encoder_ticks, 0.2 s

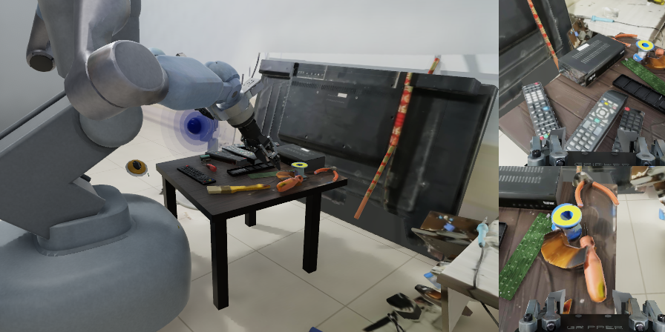R joints -74 49 7 117 60 -41 39, 391 -219 84, 56 7 -82, 11 -99 -1, 53. L joints 75 -50 -27 -107 -13 26 40, 423 188 144, 52 -58 -63, -75 -66 -1, 59. Camera -199 -1060 448, 49 80 -34, 85 -52 0
1209,2609,2128,3378,2731,1583,2493,53,2905,1482,1735,831,1903,2342,2502,59

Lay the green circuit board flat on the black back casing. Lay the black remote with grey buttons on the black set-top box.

1294,2638,2049,3362,2816,1574,2616,52,2832,1484,1797,895,1925,2315,2539,58
